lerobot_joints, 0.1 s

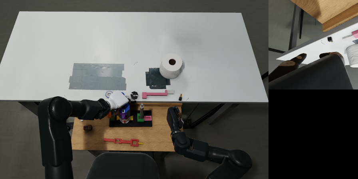R joints -50 -55 69 -34 -94 -5 58, 437 -257 117, 52 -48 -71, 68 73 0, 25, tips -17 91 193, -10 132 186, -19 101 133, -40 110 125, -61 122 120. L joints -111 29 -137 -8 -39 16 25, 462 38 121, -30 -33 -89, 74 -67 1, 68, tips 62 73 159, 54 172 156, 50 112 118, 72 114 107, 94 120 97. Camera 77 -37 1145, 44 2 -90, 5 -100 0
{"right_j1.pos": -49.5, "right_j2.pos": -55.5, "right_j3.pos": 69.3, "right_j4.pos": -34.0, "right_j5.pos": -94.3, "right_j6.pos": -5.2, "right_j7.pos": 58.1, "right_grip.pos": 25, "right_thumb_x.pos": -17.2, "right_thumb_y.pos": 91.1, "right_thumb_z.pos": 193.3, "right_index_x.pos": -10.0, "right_index_y.pos": 131.7, "right_index_z.pos": 185.9, "right_middle_x.pos": -18.6, "right_middle_y.pos": 100.6, "right_middle_z.pos": 133.4, "right_ring_x.pos": -40.0, "right_ring_y.pos": 109.8, "right_ring_z.pos": 125.4, "right_little_x.pos": -60.8, "right_little_y.pos": 122.2, "right_little_z.pos": 120.1, "left_j1.pos": -110.7, "left_j2.pos": 28.8, "left_j3.pos": -136.8, "left_j4.pos": -7.9, "left_j5.pos": -39.3, "left_j6.pos": 16.1, "left_j7.pos": 25.1, "left_grip.pos": 68, "left_thumb_x.pos": 61.7, "left_thumb_y.pos": 73.4, "left_thumb_z.pos": 158.7, "left_index_x.pos": 54.5, "left_index_y.pos": 172.1, "left_index_z.pos": 156.5, "left_middle_x.pos": 50.3, "left_middle_y.pos": 112.0, "left_middle_z.pos": 117.9, "left_ring_x.pos": 71.8, "left_ring_y.pos": 114.1, "left_ring_z.pos": 107.0, "left_little_x.pos": 94.1, "left_little_y.pos": 119.6, "left_little_z.pos": 96.7}

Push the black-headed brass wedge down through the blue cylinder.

{"right_j1.pos": -49.5, "right_j2.pos": -55.5, "right_j3.pos": 69.3, "right_j4.pos": -34.0, "right_j5.pos": -94.3, "right_j6.pos": -5.2, "right_j7.pos": 58.1, "right_grip.pos": 31, "right_thumb_x.pos": -17.2, "right_thumb_y.pos": 91.2, "right_thumb_z.pos": 193.2, "right_index_x.pos": -10.0, "right_index_y.pos": 131.1, "right_index_z.pos": 185.7, "right_middle_x.pos": -18.6, "right_middle_y.pos": 100.6, "right_middle_z.pos": 133.4, "right_ring_x.pos": -40.0, "right_ring_y.pos": 109.8, "right_ring_z.pos": 125.4, "right_little_x.pos": -60.8, "right_little_y.pos": 122.2, "right_little_z.pos": 120.1, "left_j1.pos": -109.6, "left_j2.pos": 28.2, "left_j3.pos": -137.0, "left_j4.pos": -7.4, "left_j5.pos": -38.7, "left_j6.pos": 16.3, "left_j7.pos": 25.7, "left_grip.pos": 48, "left_thumb_x.pos": 61.7, "left_thumb_y.pos": 73.2, "left_thumb_z.pos": 158.6, "left_index_x.pos": 54.5, "left_index_y.pos": 171.7, "left_index_z.pos": 156.5, "left_middle_x.pos": 50.3, "left_middle_y.pos": 112.0, "left_middle_z.pos": 117.8, "left_ring_x.pos": 71.7, "left_ring_y.pos": 114.1, "left_ring_z.pos": 106.9, "left_little_x.pos": 94.1, "left_little_y.pos": 119.6, "left_little_z.pos": 96.7}
